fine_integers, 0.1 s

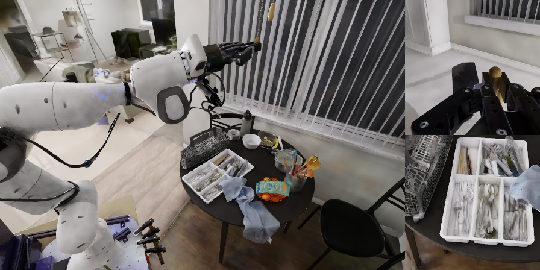R 594 -27 1074, 99 -4 15, 5 100 0, 16. Camera 212 -518 1229, 33 72 -61, 91 -41 0
59415,-2702,107425,299,14216,-392,1563

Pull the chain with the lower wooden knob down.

59471,-2715,106519,327,14437,-374,3175
